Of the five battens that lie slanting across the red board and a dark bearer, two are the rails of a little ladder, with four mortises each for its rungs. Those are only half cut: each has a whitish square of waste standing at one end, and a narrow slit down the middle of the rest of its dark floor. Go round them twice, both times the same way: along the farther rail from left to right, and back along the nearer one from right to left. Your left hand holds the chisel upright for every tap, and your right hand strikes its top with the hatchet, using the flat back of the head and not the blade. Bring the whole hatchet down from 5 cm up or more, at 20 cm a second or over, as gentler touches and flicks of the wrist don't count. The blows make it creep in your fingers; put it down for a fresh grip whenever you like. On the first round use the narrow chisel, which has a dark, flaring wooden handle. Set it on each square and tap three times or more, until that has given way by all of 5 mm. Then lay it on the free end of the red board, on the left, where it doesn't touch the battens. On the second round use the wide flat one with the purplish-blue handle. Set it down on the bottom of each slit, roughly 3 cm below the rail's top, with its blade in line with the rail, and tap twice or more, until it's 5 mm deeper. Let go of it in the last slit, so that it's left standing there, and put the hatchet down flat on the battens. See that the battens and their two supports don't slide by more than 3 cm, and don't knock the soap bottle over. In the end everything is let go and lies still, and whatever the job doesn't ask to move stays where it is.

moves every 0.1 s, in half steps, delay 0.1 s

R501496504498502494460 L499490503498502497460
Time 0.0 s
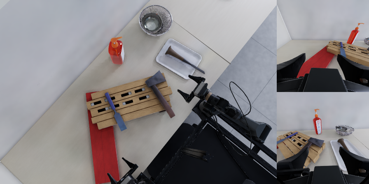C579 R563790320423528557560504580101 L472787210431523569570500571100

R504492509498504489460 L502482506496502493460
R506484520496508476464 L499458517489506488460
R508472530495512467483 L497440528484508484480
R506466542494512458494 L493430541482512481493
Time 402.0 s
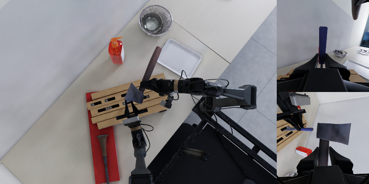C579 R505730302408539511461408500034 L488772294473490596596500527020

hold
hold
R491502504501502504490
R480504506501502509490 L498498501
R460508512503504522490 L498502501
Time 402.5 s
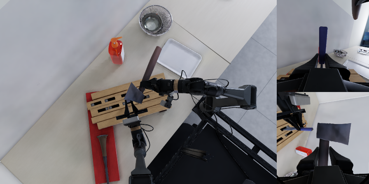C579 R505730302408538511462408500034 L488772294473490596596500527020

R443512519505504533490 L498506504
R437516525506504542490 L499514506
R445516525507504543490 L498516508
R463508517506504534490 L500510507502500499490
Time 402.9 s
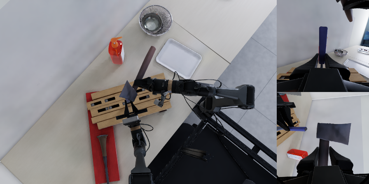C579 R496734305404522514477403498034 L487775294473492596596500527020

R478500514508504538490 L500512507500500500490
R486496512508504540490 L501514509498500501490
R491490511506502534490 L501510509
R498492508507502532490 L501510509
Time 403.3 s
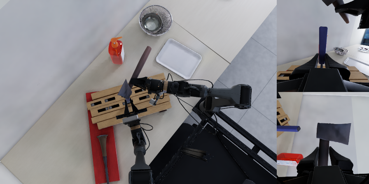C579 R492738308401504516495400495034 L487778295473494596596500527020

R506494506506500530490 L500508507500500500490
R509494503507500532490 L500508507
R508494502505500526490 L500508507498500501490
R507494500503500519490 L500508507
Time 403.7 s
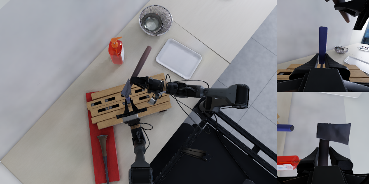C579 R493739310402489518509401492034 L487781296473496596596500527020

R505492497503498512490 L502506506
R503492498503498508490 L501506504
R502492496 L501504504
R501494497 L501502504
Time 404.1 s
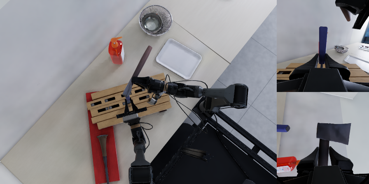C579 R493738310403483518515402490034 L487782296473497596596500527020

R501496497
R501496497
R501498497
hold
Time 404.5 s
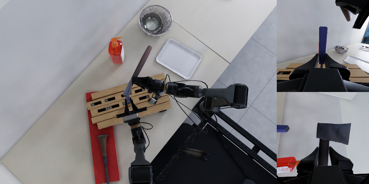C579 R493738310403482517516402490034 L487782297473496596596500528020

hold
hold
hold
hold
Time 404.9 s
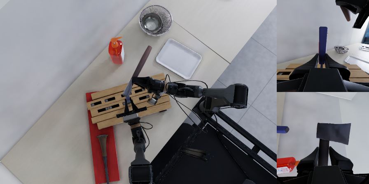C579 R493738310403482517517402490034 L487782297472496596596500528020

R488554501498500489490
R475656502495500467490
R476702500493498457490
R484664498494498463490
R495592496497498478490
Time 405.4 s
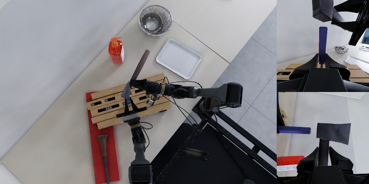C579 R491755310402493517506400494034 L487783297472496596596500528020

R499540496504500488490 L502492499
R499540496504500485490 L502492499
R499540496504500485490 L500494500
R499540496504500485490 L499494498
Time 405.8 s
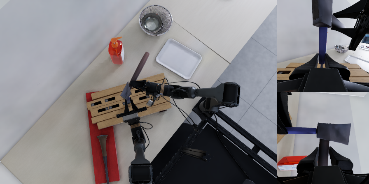C579 R491758310402494517505400495034 L487784297472497596596500528020

R498540497504500485490 L499494498
R499538498503500486490 L500494500
R499536498501500487490 L500494500
R499534498501500487490 L500494500
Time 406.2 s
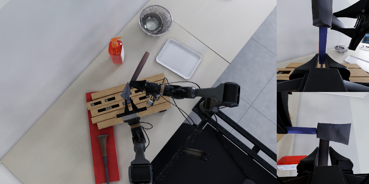C579 R491758310402494517505400494034 L487784297472497596596500528020

R499534498501500487490 L500496500
R500532500501500487490 L500496500
R500530500501500490490 L500496500
R500530500501500490490 L500496500
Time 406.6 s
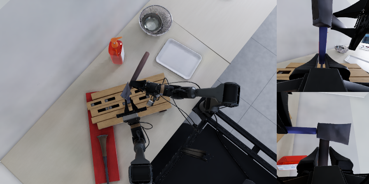C579 R491758310402494517505400493034 L487784297472497596596500528020

R500528500501500490490 L500496500
R500526500501500490490 L500496500
R500526500501500490490 L500496500
R500524500501500490490
R500520500500500493490 L500496500
R500520500500500493490
R500520500500500493490
R500518500501500494490
R500518500501500494490
R500516500501500494490
R500514500
R500512500
R500512500
R499510498
R499510498
R500510500
R500510500
R500510500
R499510498
R499510498
R500510500
R499482498501500502490 L499504498
R501454497503500508490 L499510498
R503430498503500512490 L500508500
R505408497505498518490 L500506500
R507394496504498524490 L499506498
R508382494504498531490 L499506498
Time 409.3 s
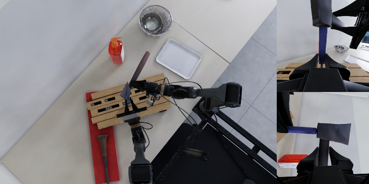C579 R491758310402498518500400493034 L487784297473497596596501527020

R508380494503498534490 L499506498
R511372495502498539490 L499506498
R511364495502498542490 L499504498
R513358494500498543490
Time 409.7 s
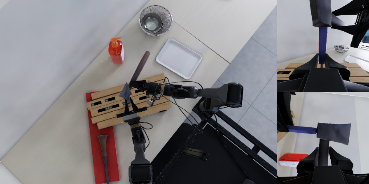C579 R491757310402501518498400491034 L487784297473497596596501527020

R516354494501498545490
R514354496500498546490
R514356496500498546490
R517350496499498549490
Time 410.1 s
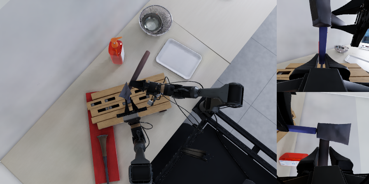C579 R491757310402502518496401490034 L487784297473496596596501527020

R517350496499498549490
R516352494499498549490
R516352494499498549490
R516352494499498549490
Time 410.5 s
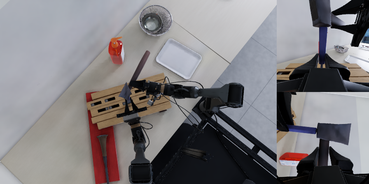C579 R491757310402503518496401490034 L487784297473496596596501527020

R516352494499498549490
R516352494497498550490
R517352496498498552490
R517352496498498552490
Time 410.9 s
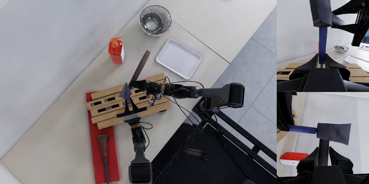C579 R492756310402504517495401490034 L487784297473496596596501527020

R515354497498498552490
R513364498496498548490
R514376500495498547490
R514382500496500544490
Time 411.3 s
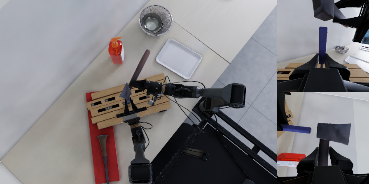C579 R492752309401500516498401488034 L487784297473496596596500527020

R514386500496500544490
R513386501496500544490
R514386503496500544490
R513394501496500541490
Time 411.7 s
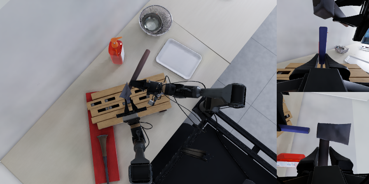C579 R492750309401498516500401489034 L487784297473496596596500527020

R513410501498500537490
R512436499499500527490
R507464500501500519490
R504484499501500509490
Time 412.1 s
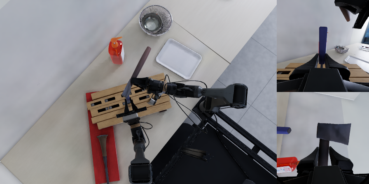C579 R492739309403485516514401490034 L487784297473496596596500527020

R500496500
hold
R499504498
R498506501
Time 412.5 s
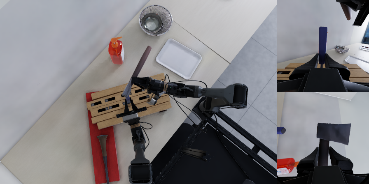C579 R493737309403481516517402490034 L487784297473496596596500527020

R498506501
R498506501
R499506498
R499506498
R499506498
R498504501
R498504501
hold
R489556502499500488490
R481658503495500467490
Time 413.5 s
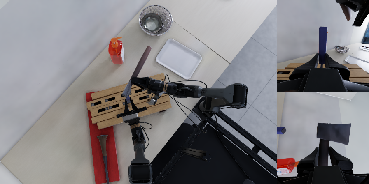C579 R493738309403482516517402490034 L487784297473496596596500527020

R481702503493500457490
R487664502494500463490
R496590501497500478490
R500538500504500488490
